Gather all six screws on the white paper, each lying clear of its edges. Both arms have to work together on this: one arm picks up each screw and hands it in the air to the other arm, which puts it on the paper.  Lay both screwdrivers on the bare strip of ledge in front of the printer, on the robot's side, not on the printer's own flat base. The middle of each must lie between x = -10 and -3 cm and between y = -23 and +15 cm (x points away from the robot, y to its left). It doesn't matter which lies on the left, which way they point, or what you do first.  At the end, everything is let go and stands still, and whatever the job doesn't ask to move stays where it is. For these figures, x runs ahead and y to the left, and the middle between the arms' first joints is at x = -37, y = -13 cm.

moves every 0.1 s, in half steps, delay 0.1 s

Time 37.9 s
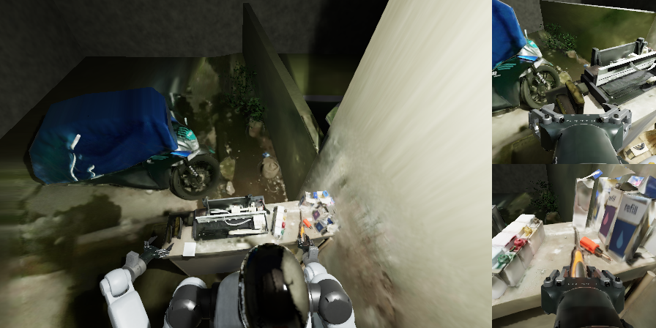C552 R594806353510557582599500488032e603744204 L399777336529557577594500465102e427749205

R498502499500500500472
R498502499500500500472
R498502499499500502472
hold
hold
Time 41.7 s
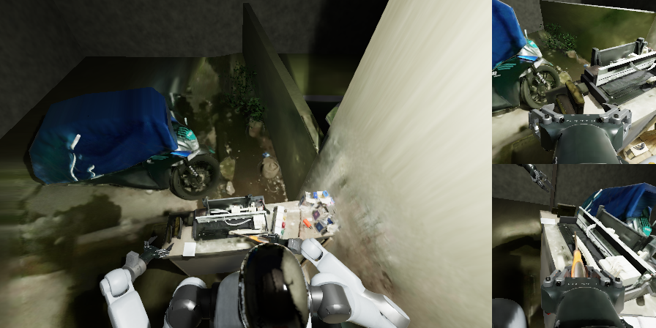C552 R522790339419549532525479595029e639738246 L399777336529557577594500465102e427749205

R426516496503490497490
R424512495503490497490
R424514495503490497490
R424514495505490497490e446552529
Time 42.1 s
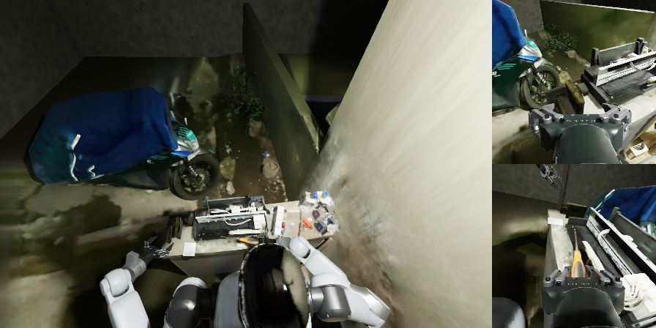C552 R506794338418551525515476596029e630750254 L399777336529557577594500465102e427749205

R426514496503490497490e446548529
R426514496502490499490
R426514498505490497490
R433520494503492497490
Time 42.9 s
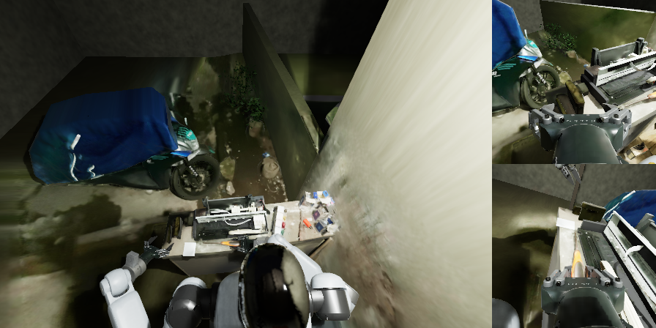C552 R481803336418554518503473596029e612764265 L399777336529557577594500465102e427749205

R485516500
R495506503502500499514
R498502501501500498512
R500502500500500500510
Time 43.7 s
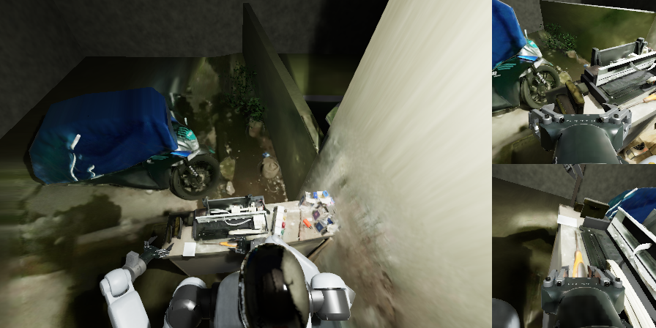C552 R478806335418555518503473596039e610766266 L399777336529557577594500465102e427749205

R502486499
R505472497
R504452499497494497500
R503444503491490495500e492502537
R498442522487482494500e476502578
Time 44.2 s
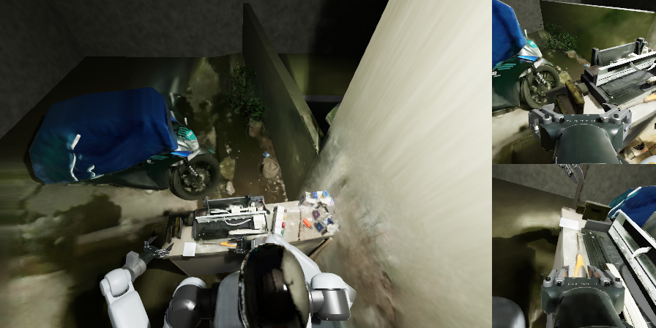C552 R479801334419557514500476597039e610765269 L399777336529557577594500465102e427749205

R490450528481474493500
R491456541480472488500
R491460539479472488500
R491470531482478491500
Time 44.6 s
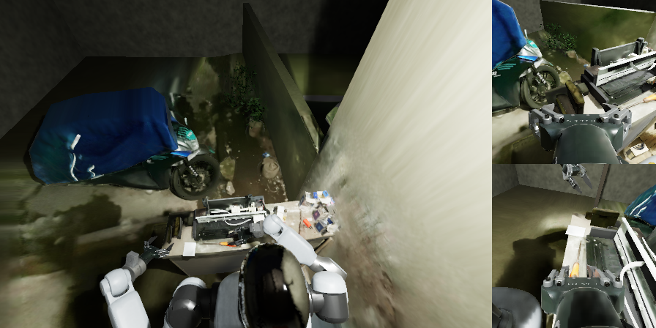C552 R478793337422562493483489598039e606764286 L399777336529557577594500465102e427749205

R494480527488484492500
R497492512493492496500
R498496508
Re504494507
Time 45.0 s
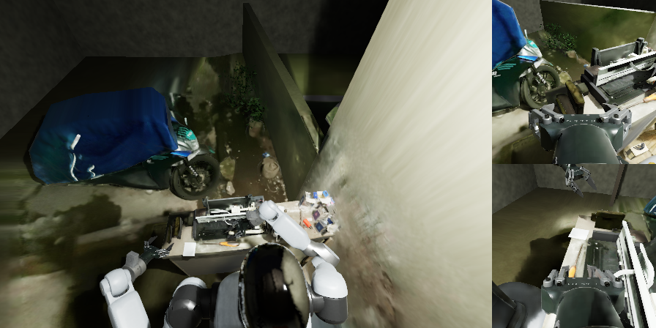C552 R477788341426564478471500596039e600760302 L399777336529557577594500465102e427749205

Re504494507
hold
hold
hold
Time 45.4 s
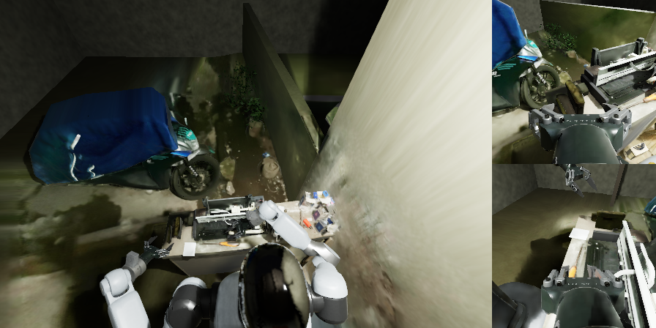C552 R477788341426564477471500596039e601759303 L399777336529557577594500465102e427749205

Re517480519
Re534462534
R504504501e540452542
R504504501e536448543
R504504499e532446542
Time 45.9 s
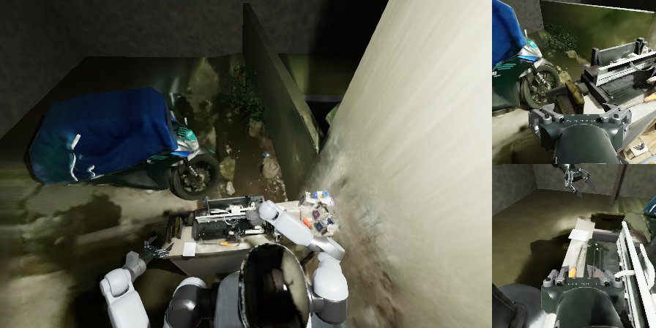C552 R476788341426563477472501596039e606752309 L399777336529557577594500465102e427749205

R504504501e530444542
R504504499e525442542
R504504501e522440541
R504504501e518440540
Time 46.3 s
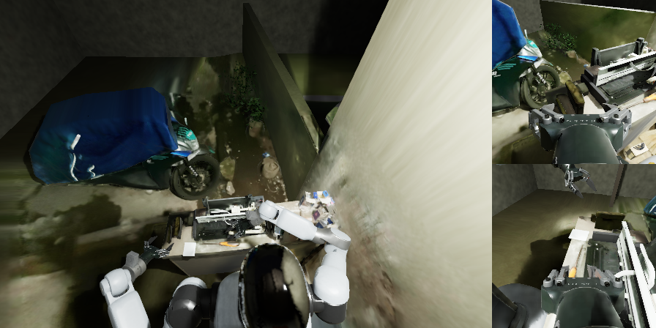C552 R477788341426563477472501596039e612741317 L399777336529557577594500465102e427749205

R504502501e514438539
R504502501e510436538
R504504501e506434539
R504504499e502434538
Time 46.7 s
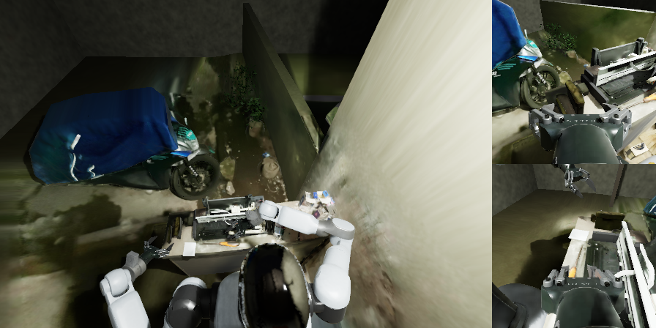C552 R476788341426563477472501596039e615728325 L399777336529557577594500465102e427749205

R504504499e499434535
R504502501e495432534
Re490432535
Re484432533
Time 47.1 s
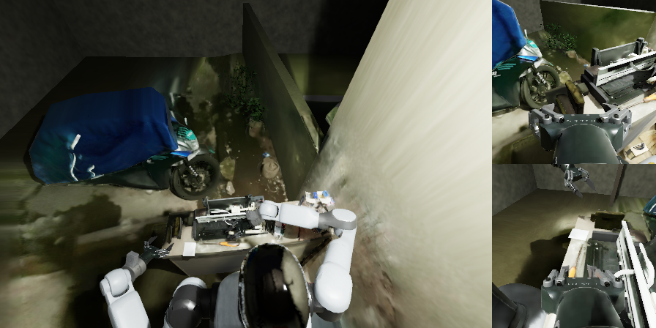C552 R477788341426563478472501596039e615717331 L399777336529557577594500465102e427749205

R502504499e481432530
R502504499e477434529
R502502499e474434526
Re472434525
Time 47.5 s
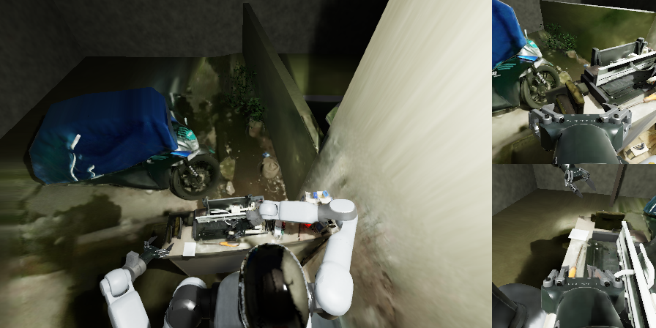C552 R477788341426563478472501596039e612703337 L399777336529557577594500465102e427749205

Re466434524
R502504499e463436521
R502504499e462438518
R502504499e458440517
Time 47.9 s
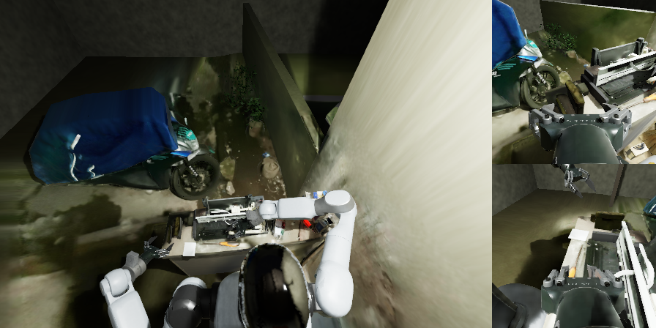C552 R477788341426563478472501596039e605689342 L399777336529557577594500465102e427749205

Re454440514
R502502499e451442511
R504502499e449444511
R502502499e446446508
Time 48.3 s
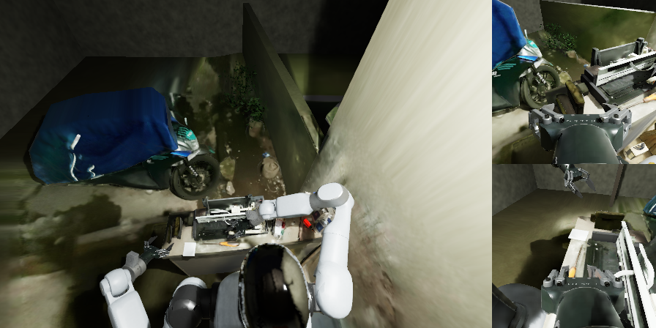C552 R477788341426563478472501596039e596678345 L399777336529557577594500465102e427749205

R503504497e443448505
R503504497e441452502
R505504497e440454500
R503502497e438456499
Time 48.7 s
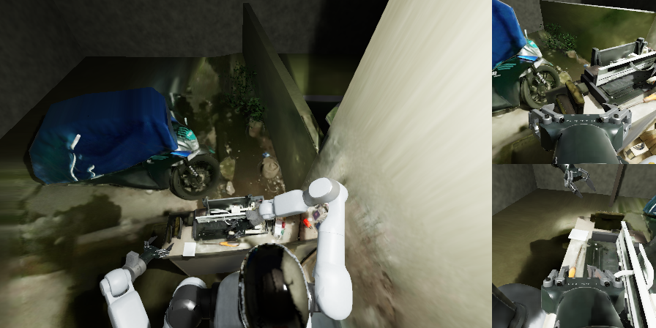C552 R477788341426563478472501596039e585668345 L399777336529557577594500465102e427749205

R503504497e435460496
R503504497e433464494
R503504497e448474494
R503502497
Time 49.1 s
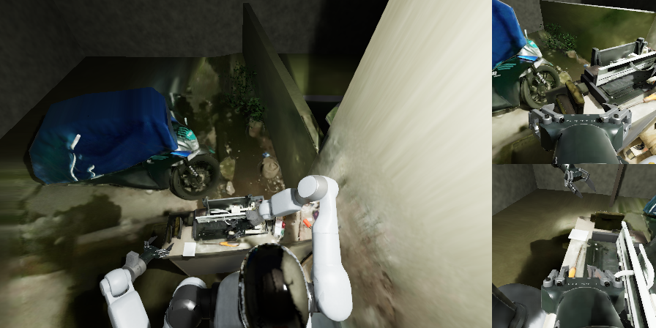C552 R477788341426563478472501596039e573661345 L399777336529557577594500465102e427749205

hold
hold
hold
hold
hold
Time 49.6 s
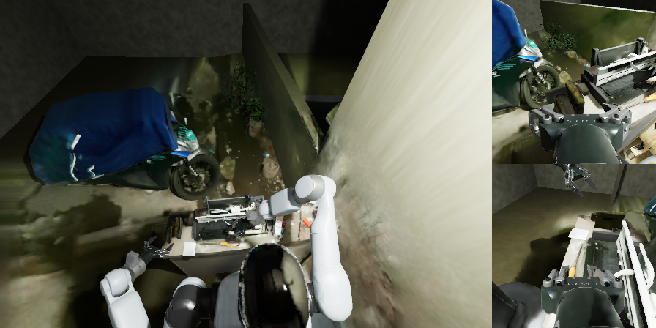C552 R477788341426564478471500596039e570659344 L399777336529557577594500465102e427749205

hold
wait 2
R510500501503496497500
R520498502504494495500
R543494504505488491500e545492494
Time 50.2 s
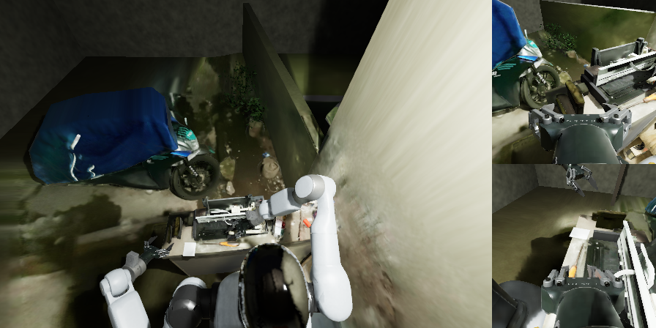C552 R478788341427565477470500595039e571658344 L399777336529557577594500465102e427749205

R561494505506484487500e562490493
R563486512508484488500
R566484508508482486500
R573488508508480486500e546478484
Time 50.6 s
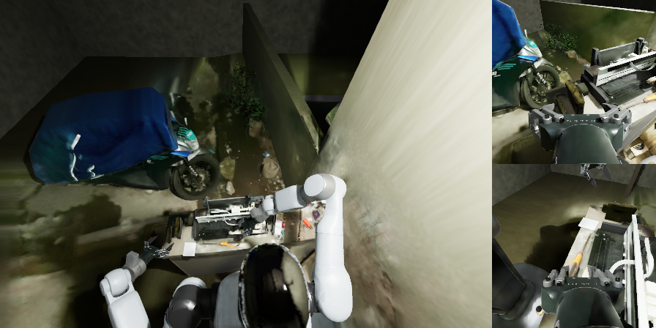C552 R490787341437572472458499591039e579655342 L399777336529557577594500465102e427749205

R574490508509480484500e558488485
R566486510508484488500
R564484508508482488500
R573490508510478486500
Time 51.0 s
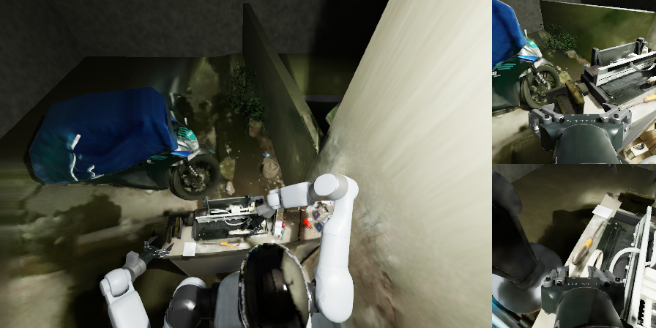C552 R505785342450580468445499584039e586650339 L399777336529557577594500465102e427749205

R573494508514476485500e538486484
R570498509518474486500e546490484
R560496507519472491500
R563498505521468491500
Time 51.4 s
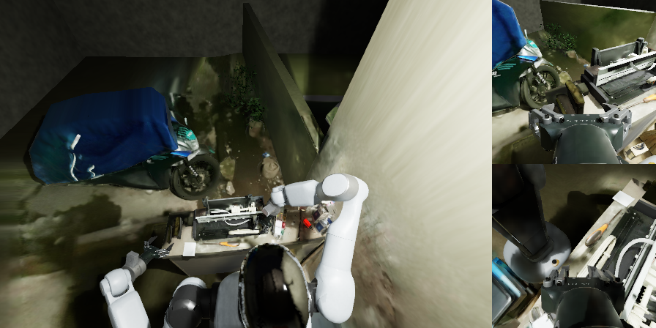C552 R520785344464588470430496572039e591646335 L399777336529557577594500465102e427749205

R567500506521468491500e524480480
R569502505520470489500e531484480
R565500506522470489500
R563500505521470491500
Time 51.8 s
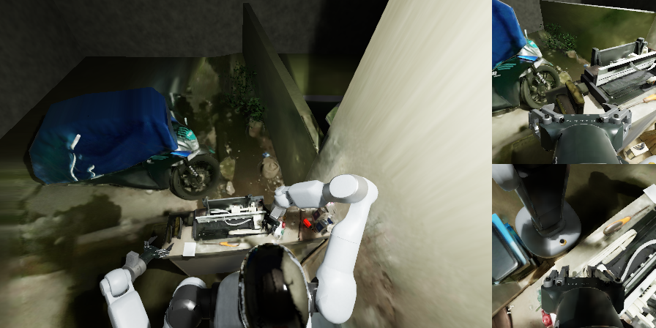C552 R534785346478595477415492552039e594641331 L399777336529557577594500465102e427749205

R569502505522470489500
R569502507518470488500
R566502510516468488500e521488483
R566502516514468485500e516494488
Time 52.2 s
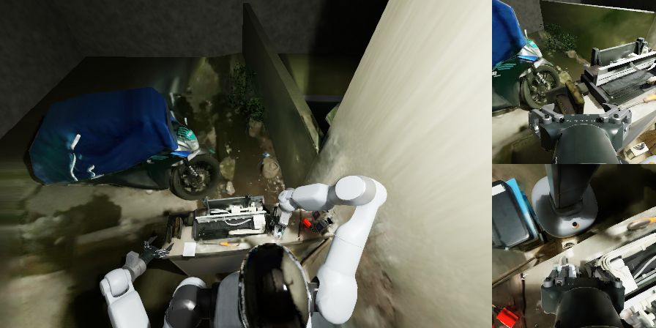C552 R548786348489599488405493530039e596637327 L399777336529557577594500465102e427749205

R565504518511468482500
R566504523509468482500
R566504523509468482500
R566504523509468482500
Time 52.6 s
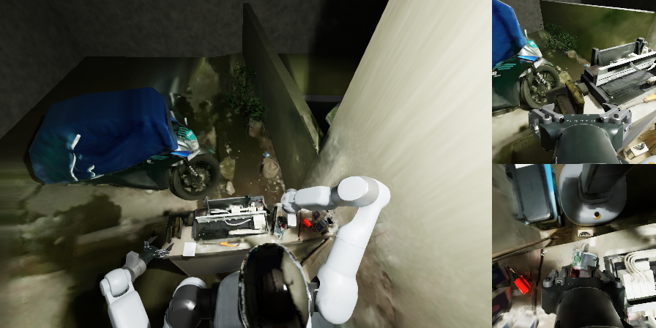C552 R562786353504600496400504505039e597635326 L399777336529557577594500465102e427749205

R564504522509466482500e509502498
R566506523511468482500e515506498
R565506520511468482500
R564512518507470481500
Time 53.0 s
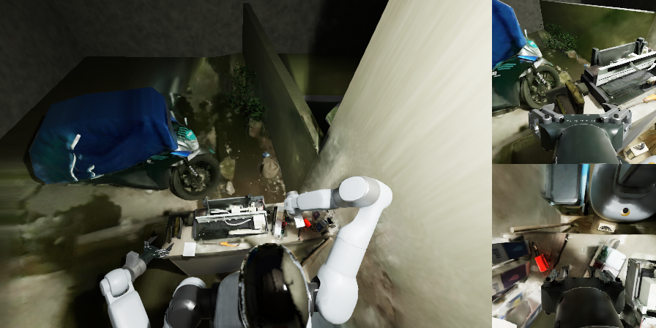C552 R576787358517598507403518481039e598635325 L399777336529557577594500465102e427749205

R563514520507470481500
R561524521505474483500e506522514
R553528513500482485500e510528517
R537524510501488490500
